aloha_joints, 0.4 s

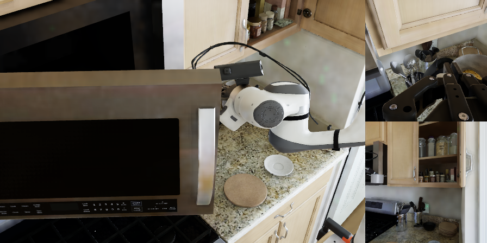R joints 25 -26 12 -128 -62 128 -92, 514 221 582, 86 -31 -41, -35 -94 -3, 7. Camera -309 922 1353, 64 -42 -65, -55 -83 0
[0.431, -0.450, 0.212, -2.229, -1.086, 2.228, -1.603, 0.08]

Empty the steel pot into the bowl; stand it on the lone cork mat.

[0.292, -0.382, 0.230, -2.381, -1.223, 2.149, -1.223, 0.00]
